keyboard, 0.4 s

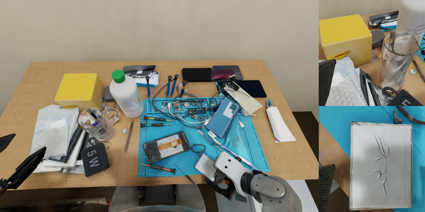R 183 475 12, -40 86 31, 63 1 78, 78. L -281 292 56, 33 27 91, 94 -3 -33, 82. Camera 501, 2 89 46, 100 -2 0

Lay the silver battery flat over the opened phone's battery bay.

R> f7 s1
